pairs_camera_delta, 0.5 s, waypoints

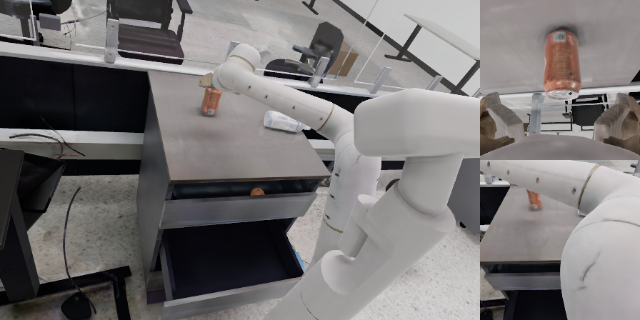R -74 -260 1121, -29 -1 96, -95 -13 -28, 125. Camera 700, 29 -71 -64

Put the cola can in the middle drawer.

position x=-6 y=-7 z=+3 rotation rx=+1.0 ry=-0.3 rz=-0.4 grip=+1
